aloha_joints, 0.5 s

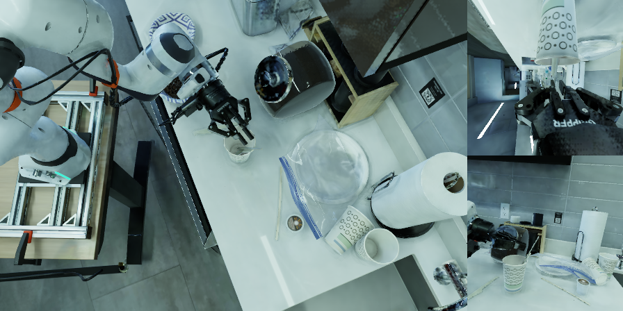R joints -26 5 47 -142 -98 112 143, 555 -2 165, 62 -72 -31, 75 66 0, 18. Camera 533 -333 1071, -1 30 -95, 100 2 0
[-0.445, 0.086, 0.826, -2.478, -1.716, 1.951, 2.502, 0.21]

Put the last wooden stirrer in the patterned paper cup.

[-0.447, -0.245, 0.697, -2.548, -1.347, 2.301, 2.280, 0.21]
